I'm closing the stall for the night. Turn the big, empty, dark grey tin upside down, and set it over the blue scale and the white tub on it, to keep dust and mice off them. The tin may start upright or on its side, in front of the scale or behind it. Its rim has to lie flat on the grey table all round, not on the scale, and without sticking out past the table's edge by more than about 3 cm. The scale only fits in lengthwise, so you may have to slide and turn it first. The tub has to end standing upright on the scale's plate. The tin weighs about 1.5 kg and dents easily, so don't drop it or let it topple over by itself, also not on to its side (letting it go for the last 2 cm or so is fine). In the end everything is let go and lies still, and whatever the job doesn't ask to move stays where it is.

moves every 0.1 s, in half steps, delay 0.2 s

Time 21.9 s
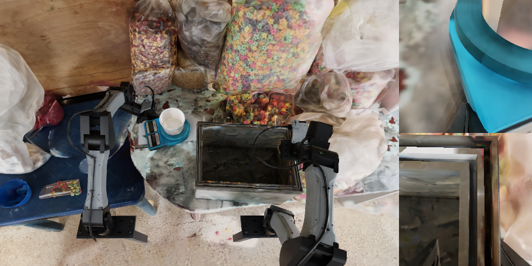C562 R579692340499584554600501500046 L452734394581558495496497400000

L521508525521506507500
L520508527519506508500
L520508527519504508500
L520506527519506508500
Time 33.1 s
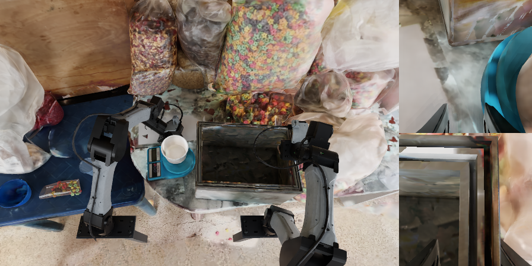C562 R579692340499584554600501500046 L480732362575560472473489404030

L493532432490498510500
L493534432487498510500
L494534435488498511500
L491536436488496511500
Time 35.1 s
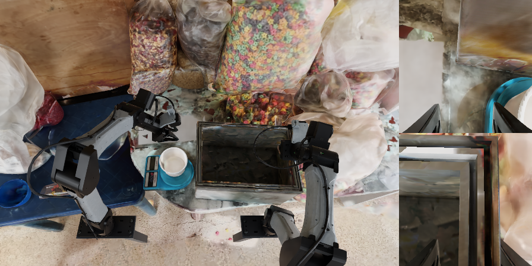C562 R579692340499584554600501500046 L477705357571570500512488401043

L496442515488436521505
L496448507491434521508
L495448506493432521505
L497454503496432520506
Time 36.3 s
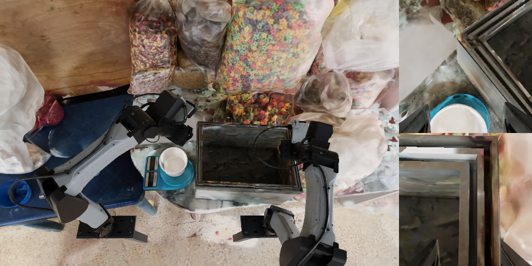C562 R579692340499584554600501500046 L485675345540585535578488439060

L542546490507422516500
L532544495510428516500
L524538499513436513500
L512530507514446511500
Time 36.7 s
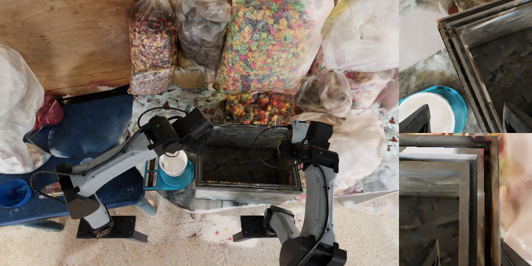C562 R579692340499584554600501500046 L495676337523587544594493465060

L507526511515456510500
L502522517515466510500
L502522517515474510500
L502520523515482510500
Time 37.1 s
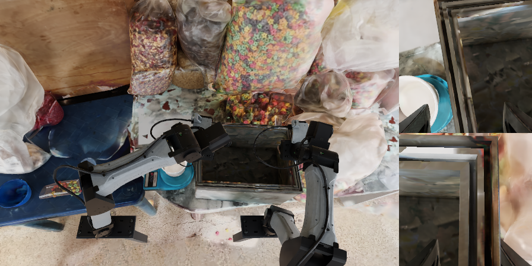C562 R579692340499584554600501500046 L499678333512587547599495484060

L502518525512486510500
L502518525512490510500
L504518527512492510500
L502520525512492510500
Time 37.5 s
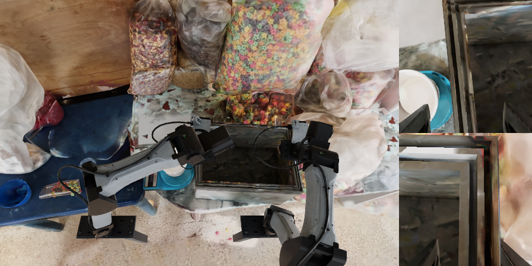C562 R579692340499584554600501500046 L499678332508587549600496491060

L505520525512492510500
L505516522512494507500
L503506518510496503500
L501496511508498499500
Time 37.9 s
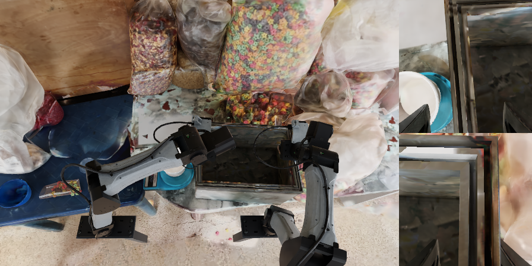C562 R579692340499584554600501500046 L499680334504586550600499493060

L501496506
hold
hold
L498502496
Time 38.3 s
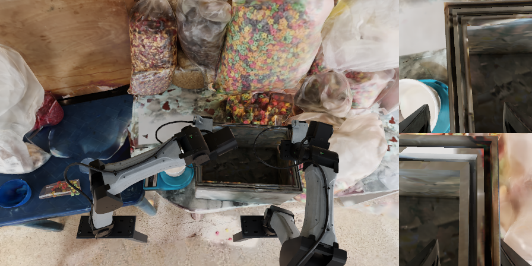C562 R579692340499584554600501500046 L499680336502584554600500495060

L498502496
hold
hold
L498496499
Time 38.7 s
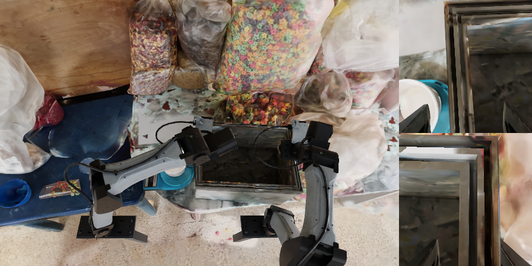C562 R579692340499584554600501500046 L499681336502584554600501495060

L498496499
L498496499
L500496497
R503500500500502500500 L497514510
R504502498498504499500 L497534523
R505502497 L496548533
R508504496498506499500 L500550541500500497500
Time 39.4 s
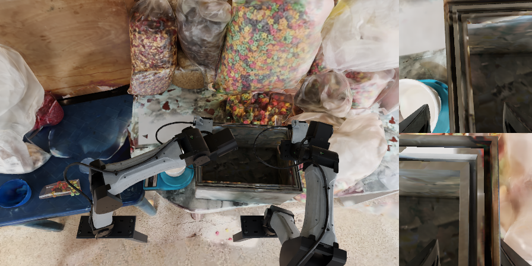C562 R579692340499584554600501500046 L499683336502584554600501495060

R508504496500508500495 L505540541501500496492
R509504495500508500495 L511532537502502494492
R508504496501506498500 L512518526502504494489
R508504496 L510512516501504496494
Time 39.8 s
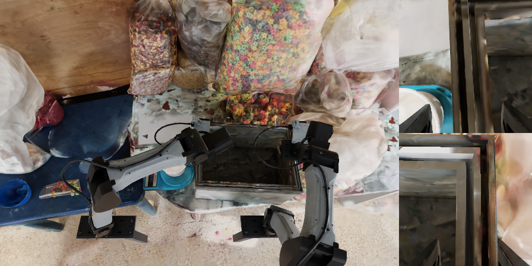C562 R579692340500584554600500499044 L497691340499585553600503496055

R506504499 L508504509
R506502499 L506502505
R506502499 L502502504
R506502499 L502502504
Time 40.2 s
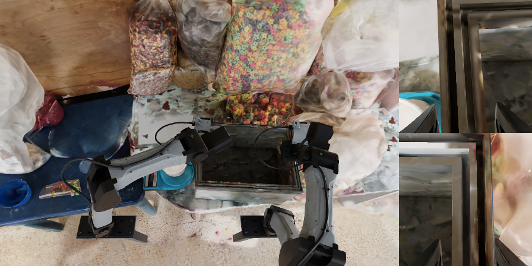C562 R580693339501584554600500498042 L498693342501584554600501496047

R503502500500504500460 L500502503497500500460
R503500500500502500460 L500502503498500499460
R497504497499500502480 L499502502499500502473
R499500502499502504482 L500508497499504507482
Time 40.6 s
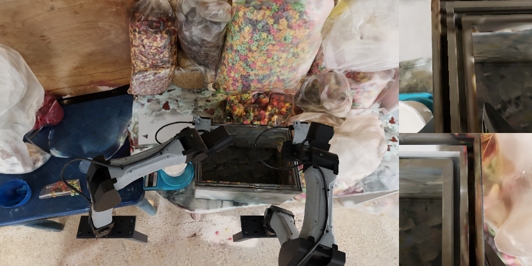C562 R581693340503583555600499497021 L499693343503584554600499496028

R499500502499502504482 L500508497499504507482
R499500502499502504482 L500508497501504506482
R501478508506502502490 L502484501504502501490
R504458517513502500490 L505462504508502496490
R505428522520502498490 L506430505512502492490
R505398525525500498490 L506400508517500488490
R506370515535500495490 L504376498523500488490
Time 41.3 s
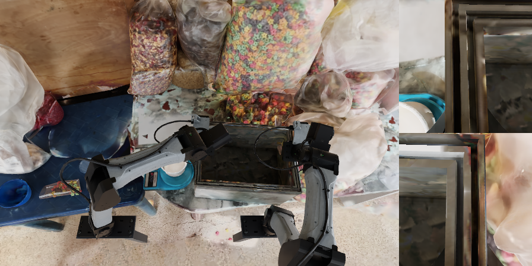C562 R581692339503584554600498497019 L498692344503584554600498497019

R508350506544500494490 L505360488531498487490
R504340493549500494490 L499350479537498486490
R501328483552500491490 L494344469538498485490
R498352496547498490490 L491372480531496484490
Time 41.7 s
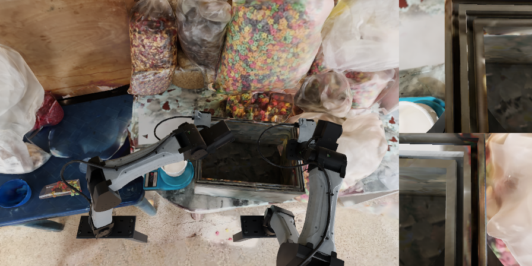C562 R581684338503582557600499496019 L499683344503581558600499496019

R492344504553496489490 L481364485534494484490
R485336509559494489490 L475358487537494486490
R486354514553494489490 L476376491533494485490
R481338520560494490490 L467364499538492485490
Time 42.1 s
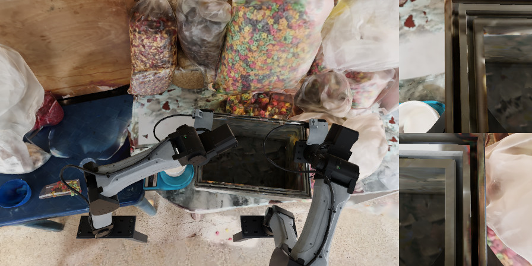C562 R582670332505576565600499493019 L499669339505574567600499494019

R477328525564494488490 L462358505542492483490
R480344525557494490490 L464372506537492484490
R472326531564496491490 L453360513542490483490
R477352531559496491490 L460382511536492485490
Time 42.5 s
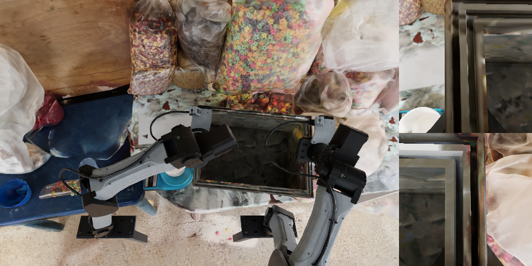C562 R580661331506570572600498493019 L498660338505568573600498494019

R471334536565496494490 L450368516538490485490
R480350533560496493490 L460384517536490485490
R486358530558496493490 L467398515531490484490
R476340542562496494490 L455386523535488482490
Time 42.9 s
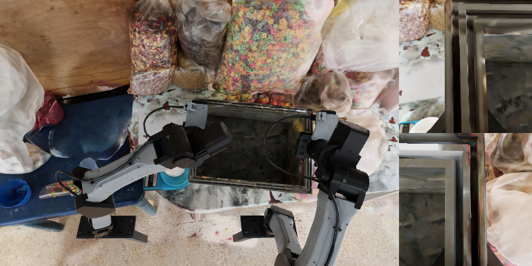C562 R577652333506562578600499493019 L494650339505560579600499494019

R478350539559496494490 L458396520531488481490
R482354537559496494490 L459400518531488481490
R474336541567496498490 L452384523537488481490
R478344536562496497490 L455394520532490480490
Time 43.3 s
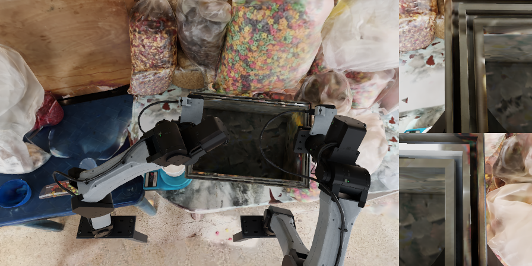C562 R574647335506559581600499494019 L492646341504557582600499495019

R480346533561498498490 L459398518531490481490
R490358528559498497490 L469410513529490480490
R467344530566498502490 L442396514535488480490
R467346530564498504490 L443398513532488480490
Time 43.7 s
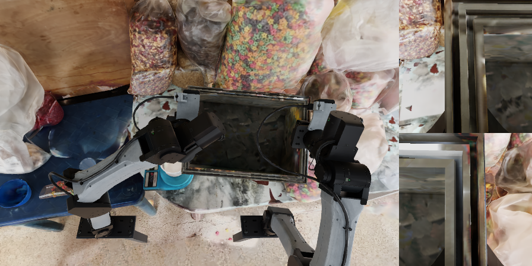C562 R572643337506556583600499494019 L489642343504553584600499496019

R474348528564498504490 L450400511532488480490
R492354522561500501490 L468408510529488480490
R468336526567500506490 L445396514535488477490
R470338524567500506490 L446398512535488477490
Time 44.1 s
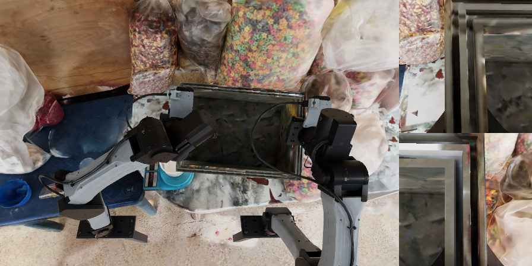C562 R568641339504553585600499495019 L485639344503550586600500497019

R475342524566500508490 L450402511535488477490
R495352519562500507490 L470410509529488477490
R473356520562502512490 L449412512532488477490
R472358518562500512490 L447414511530488476490
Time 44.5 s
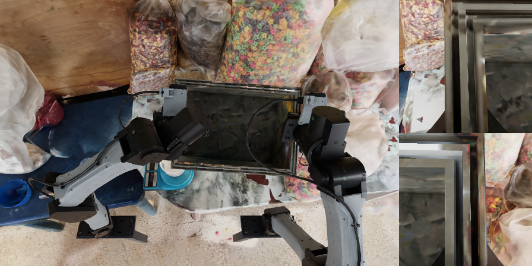C562 R564638341504549587600499496019 L481636344502546589600500497019

R451354525566502518490 L425408513536488475490
R467358525564504517490 L440408513533488475490
R462360524563504521490 L437408513534488474490
R453372529563506524490 L424412517537490474490
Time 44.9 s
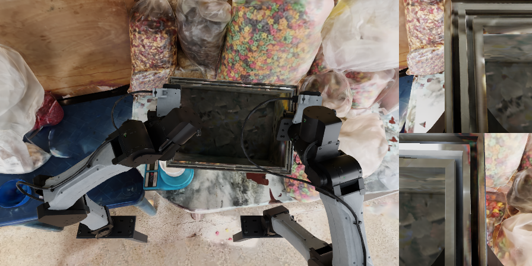C562 R559636342504545589600498496019 L477634345502543590600499498019

R435382529562506525490 L405418521541490472490
R432388529560506528490 L404416519540490473490
R432392529560508531490 L401408520544492472490
R435396522559512533490 L404406519547494471490
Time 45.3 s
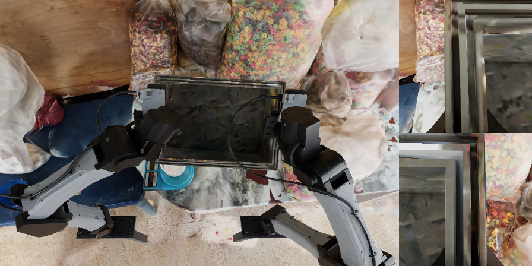C562 R549636345503539592600498498019 L467635347502537593600499499019

R445400517556512533490 L414410517548498470490
R443404515554514535490 L412404513551498469490
R445408514554514535490 L413398511558500470490
R453408510552514535490 L421394508558500470490
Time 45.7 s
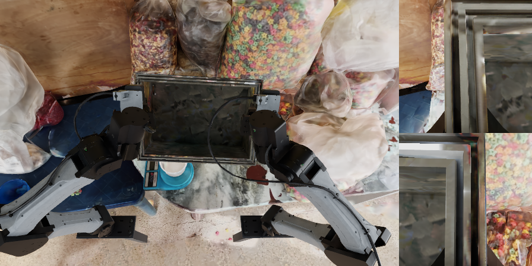C562 R536638349501531595600498499019 L453637350501529596600499499019

R451412512553514536490 L419388504563500471490
R451414512552512538490 L419382501568502473490
R457412508550512536490 L427380497571502473490
R456416513550510536490 L427378494574502476490
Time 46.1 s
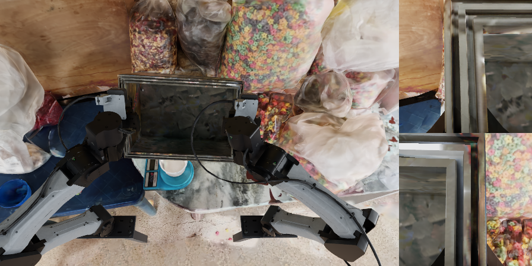C562 R524643351501523597600499499019 L441641353501522598600500499019

R456416516551508539490 L428372493579502480490
R477408509546510538490 L449362489573502480490
R497396500541508539490 L471350481569504479490
R518380491538510539490 L488336474565504478490
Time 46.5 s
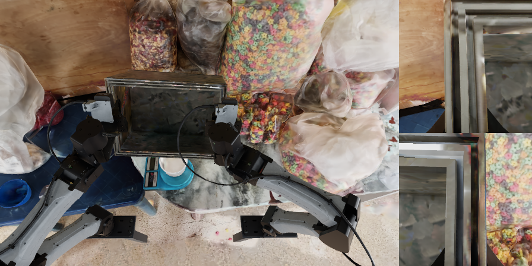C562 R513649355500514599600498500019 L430647356500513599600499500019

R521380487534510538490 L492338472562504478490
R521388487531508538490 L493346471559504479490
R523392485531508538490 L493348471559504479490
R523396488528508539490 L492352472556504479490
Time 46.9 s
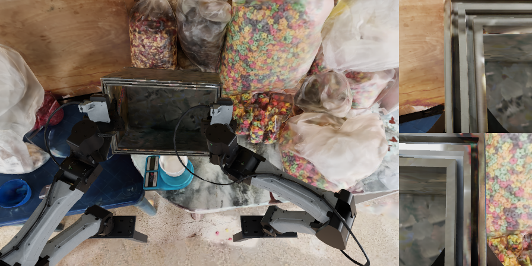C562 R511648356500510600600498500019 L428646357500510600600500500019

R511410496529508537490 L482366478558502480490
R490436518534502538490 L466392490561500483490
R468458539538498539490 L451418503564498485490
R462480546536496538490 L447436505563494487490
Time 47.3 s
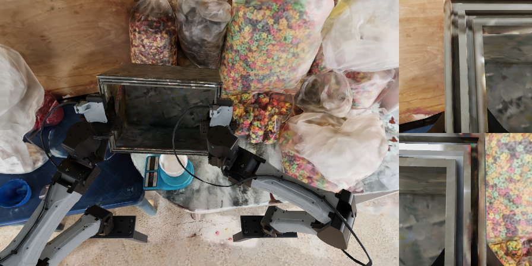C562 R510644355500504600600499500019 L428641356501503600600500499019

R466498560536492538490 L453456513560494490490
R473500564539492537490 L462462521562494491490
R483492558540492536490 L471456520562494491490
R498496553540494536490 L485462524560498493490
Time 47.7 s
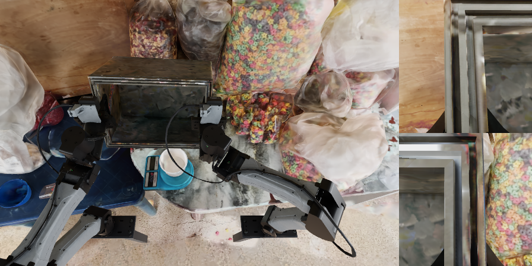C562 R503647361498495600600500502019 L420645360499492600600499501019

R510496545543494536490 L499464523562500494490
R515490536543494533490 L503458518562500494490
R521496528543494533490 L510464516560502493490
R528496520543492530490 L515466513560502493490
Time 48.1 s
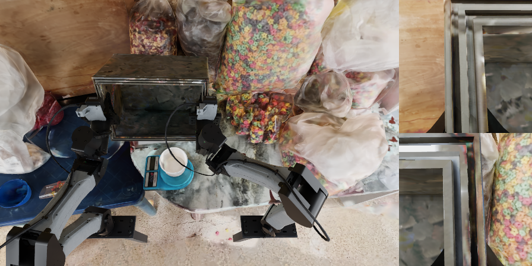C562 R502656371499487599600501501019 L419654369498484599600499502019

R522480508540492530490 L510450498556502492490
R513486500531490528490 L500458484548498493490
R501490493527488524490 L492468472538496495490
R497508495516488518490 L492490478525496495490
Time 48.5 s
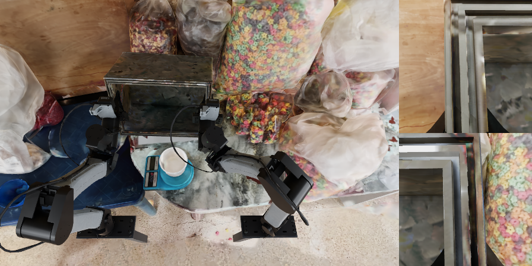C562 R505664377503481598600501497019 L422662377501479598600499499019

R494524498510488513490 L491512485513496497490
R494524498507488511490 L493514489508496499490
R494524501504490508490 L493518489506496499490
R494522501502490504490 L495520493503496500490
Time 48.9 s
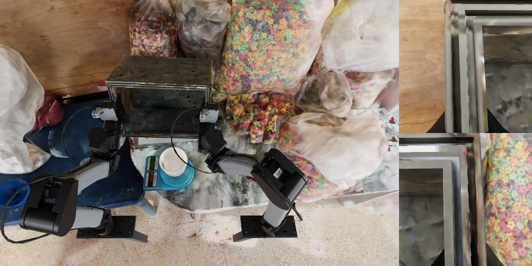C562 R505668377503481598600501497019 L422667378501478598600499499019

R493522499502490501490 L494522492502496501490
R492522501500490500490 L495524493499496502490
R492524501501490498490 L494526495497496503490
R492520501503490500490 L495520493
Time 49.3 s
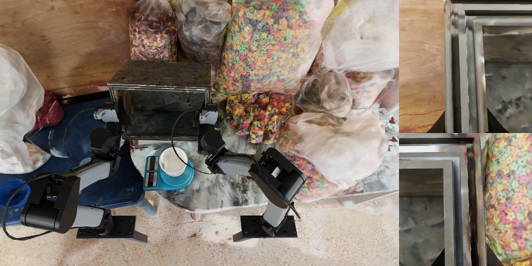C562 R505673378503484599600501497019 L422672378501483598600498499019

R492520501503490500490 L495520493501496506490
R492518501503490497490 L495520493499496504490
R492520501503490497490 L497524495
R492524501501490496490 L497528495498496506490
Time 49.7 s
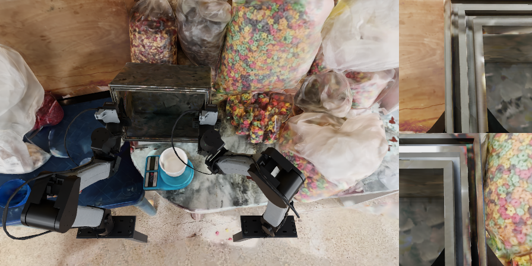C562 R505675378503486599600500497019 L422674378501485599600498499019

R492524501501490493490 L497530495496496505490
R492520501502490494490 L495526493498496506490
R490514500504490495490 L492520494499496504490
R491512498504490495490 L492518494501496506490
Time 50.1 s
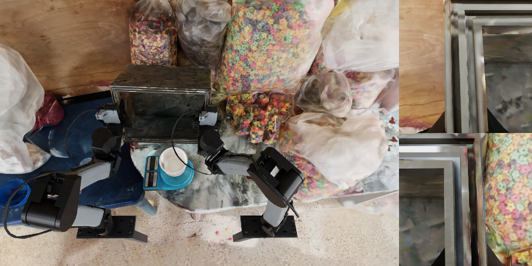C562 R505677378504488599600500496019 L423676378501488599600499499019

R491512498505490497490 L495516493
R491510498505490497490 L498516493
R490508500505490497490 L498514493
R490504500505490497490 L497510495
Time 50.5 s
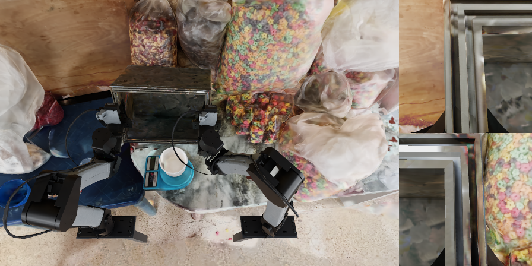C562 R505678378504488599600499496019 L423677378501489599600499499019

R489504501503490497490 L495506496
R490502502501490498490 L497504497
R489502501501492498490 L497504500
R490502500500492500490
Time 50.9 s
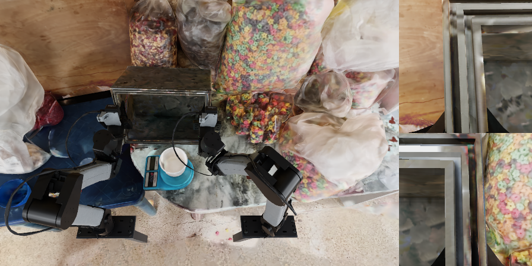C562 R505678378502486599600498497019 L423678378500488599600499500019

R493502499
R491502498
R493502499
R494502498
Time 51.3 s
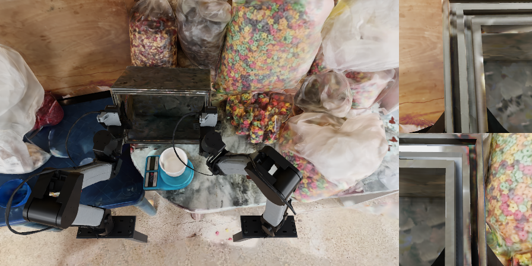C562 R505678378501486599600497499019 L422678377500487599600499500019

R494502498
R494502498
R496502499
hold
